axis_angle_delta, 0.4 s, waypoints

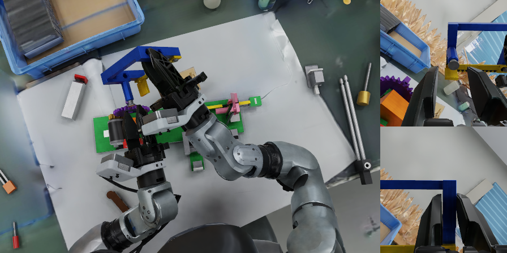R 368 4 306, 84 36 40, -7 -68 73, 14. L 311 60 214, 100 -3 7, -7 -68 73, 33. Camera 155 4 824, 17 -5 -98, -30 -95 0

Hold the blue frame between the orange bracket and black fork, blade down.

right position: 0.0 0.0 0.0; gripper: 0.0
left position: 0.7 0.1 0.2; rotation: -0.64 0.52 0.57 1.0; gripper: 3.4
